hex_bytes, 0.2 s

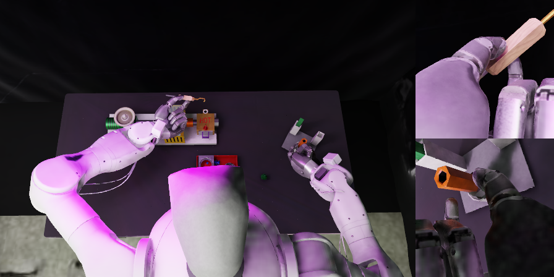R 362 1177 403, 23 42 88, 97 -3 -24, 33, tips -51 -72 201, -48 -114 200, -28 -77 98, -6 -78 91, 12 -85 82. L -83 1023 535, 56 -50 66, 66 75 1, 10, tips -42 89 191, -44 109 194, -26 79 99, -6 81 93, 13 86 83. Camera 1262, 0 94 35, 100 0 0

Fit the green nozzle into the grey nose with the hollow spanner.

8027F883C800800800A07800800800800800800800800800800800800800800800800800800800800800FFF800800800800800800800800800800800800800800800
